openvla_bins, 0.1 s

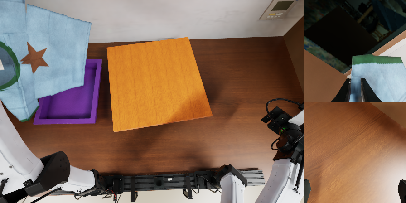R 480 66 593, 50 -29 81, 75 62 -24, 95. L -378 -263 329, -31 -87 37, 64 10 77, 12. Camera 794, 0 -36 -93

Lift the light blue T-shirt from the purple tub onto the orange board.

128 128 128 128 128 128 255 128 128 128 128 128 128 0
